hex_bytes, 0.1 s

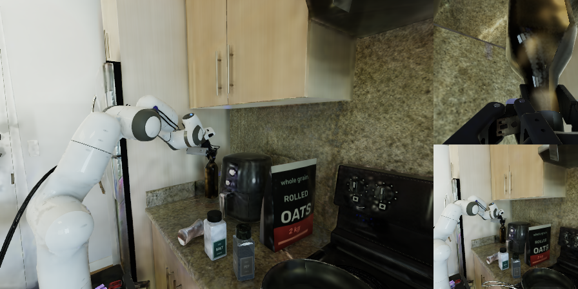R -38 258 1246, 32 77 55, -86 -1 51, 34. Camera 530, 0 14 99, 100 2 0

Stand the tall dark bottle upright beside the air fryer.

83B7F685680D80280EFFF
